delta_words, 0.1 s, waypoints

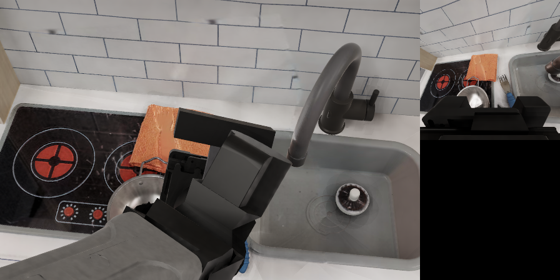R -25 557 256, -8 71 70, 97 21 -10, 34. Camera 586, 0 83 56, 100 0 0

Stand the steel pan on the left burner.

R right 1 up 1 away 1 tipaway 0 close 34
